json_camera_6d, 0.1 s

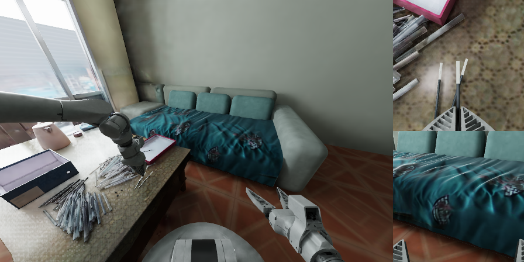R 283 254 482, 0 -13 99, 100 -1 0, 119. L -303 236 637, 0 78 63, 100 4 -4, 2. Base. Camera 593, -1 -87 -49
{"right": {"position": [0.283, 0.254, 0.482], "rotation": [-0.007, -0.992, -0.126, 1.000, -0.006, -0.003], "gripper": 0.119}, "left": {"position": [-0.303, 0.236, 0.637], "rotation": [0.054, -0.626, 0.778, 0.999, 0.036, -0.040], "gripper": 0.002}, "base": [0.000, 0.000, 0.000]}

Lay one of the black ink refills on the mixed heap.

{"right": {"position": [0.283, 0.254, 0.482], "rotation": [-0.006, -0.992, -0.125, 1.000, -0.006, -0.003], "gripper": 0.119}, "left": {"position": [-0.328, 0.223, 0.643], "rotation": [0.048, -0.629, 0.776, 0.999, 0.046, -0.025], "gripper": 0.000}, "base": [0.000, 0.000, 0.000]}
